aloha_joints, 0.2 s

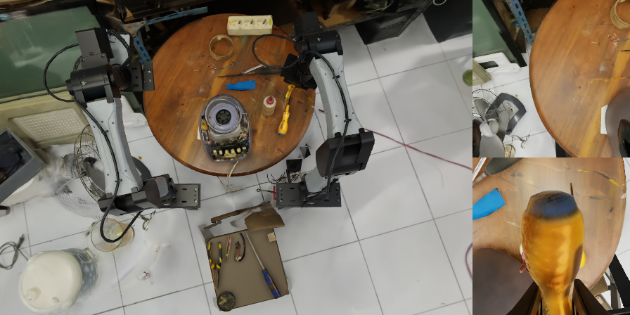R joints 10 95 94 -83 -5 32, 309 -162 194, 8 10 -99, -37 -92 -13, 24. L joints 12 78 99 -83 6 10, 284 272 306, 48 0 -88, 0 -100 0, 98. Camera -89 2 1104, 19 0 -98, -1 -100 0
[0.206, 1.363, 1.733, -1.450, 0.102, 0.182, 1.00, 0.174, 1.666, 1.645, -1.451, -0.085, 0.557, 0.24]

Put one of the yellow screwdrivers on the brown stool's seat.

[0.206, 1.363, 1.733, -1.450, 0.102, 0.182, 0.99, 0.306, 1.384, 1.461, -1.547, -0.116, 0.159, 0.08]
